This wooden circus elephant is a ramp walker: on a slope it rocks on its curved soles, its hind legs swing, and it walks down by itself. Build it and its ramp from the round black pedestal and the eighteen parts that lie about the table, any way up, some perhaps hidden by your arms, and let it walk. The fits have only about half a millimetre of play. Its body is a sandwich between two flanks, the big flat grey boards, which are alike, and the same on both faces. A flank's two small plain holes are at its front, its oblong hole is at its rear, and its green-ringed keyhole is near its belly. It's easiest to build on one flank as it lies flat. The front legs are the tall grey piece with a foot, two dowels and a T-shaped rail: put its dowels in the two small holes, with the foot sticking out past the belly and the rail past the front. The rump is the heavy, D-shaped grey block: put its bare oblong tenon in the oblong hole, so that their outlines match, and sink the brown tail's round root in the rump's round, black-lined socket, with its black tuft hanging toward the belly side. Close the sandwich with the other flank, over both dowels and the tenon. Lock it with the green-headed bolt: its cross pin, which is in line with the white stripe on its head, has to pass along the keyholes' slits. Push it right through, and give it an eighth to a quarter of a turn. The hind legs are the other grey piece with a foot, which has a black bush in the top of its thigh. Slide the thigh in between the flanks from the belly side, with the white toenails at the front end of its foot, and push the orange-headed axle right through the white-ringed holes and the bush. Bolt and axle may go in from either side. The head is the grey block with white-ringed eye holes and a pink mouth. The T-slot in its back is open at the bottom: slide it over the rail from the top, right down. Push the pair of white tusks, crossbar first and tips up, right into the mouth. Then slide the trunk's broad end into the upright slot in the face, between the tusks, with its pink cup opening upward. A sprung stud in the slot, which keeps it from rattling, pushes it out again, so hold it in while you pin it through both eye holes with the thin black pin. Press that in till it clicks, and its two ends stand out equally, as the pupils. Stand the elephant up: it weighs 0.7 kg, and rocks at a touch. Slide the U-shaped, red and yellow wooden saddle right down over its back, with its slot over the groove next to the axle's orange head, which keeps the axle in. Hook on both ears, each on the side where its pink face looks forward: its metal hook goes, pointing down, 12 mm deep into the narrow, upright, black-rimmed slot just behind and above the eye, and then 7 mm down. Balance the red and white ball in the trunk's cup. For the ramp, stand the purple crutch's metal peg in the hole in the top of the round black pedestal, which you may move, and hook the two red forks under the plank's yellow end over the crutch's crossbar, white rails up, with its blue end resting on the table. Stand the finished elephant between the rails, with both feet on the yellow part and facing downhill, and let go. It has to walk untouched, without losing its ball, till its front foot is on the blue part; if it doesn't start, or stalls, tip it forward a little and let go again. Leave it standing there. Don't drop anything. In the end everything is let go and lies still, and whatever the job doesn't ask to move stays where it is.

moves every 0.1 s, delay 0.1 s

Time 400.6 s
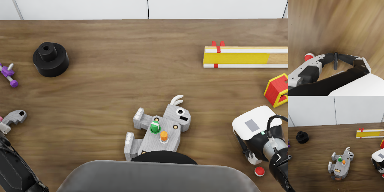C558 R547715341501600498465502594007e584694266 L391712367515593534427487568044e445695290

L500500500500500500489
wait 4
L502486500
L503472501500501500490
L515471505500506500490
L526475511501511502490
L532482511500513501490
L537488511500514500490
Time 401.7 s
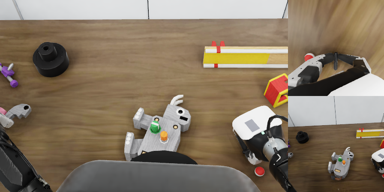C558 R547715341501600498465502594007e584694266 L400704368520593530435490576044e445694292

L537490511500514500490
L537492511500514500490
L538493511500514500490
L538493511500514500490
L538493511500514500490e498500500
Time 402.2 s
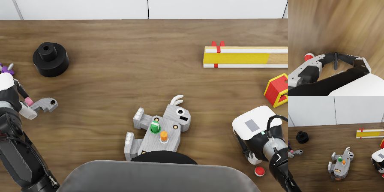C558 R547715341501600498465502594007e584694266 L417701373527593524454491588044e448693293

L538493511500514501490e495500500
L537495510500514501490
L533497509499513500490
L534497509499513500490
L537495511499514501490
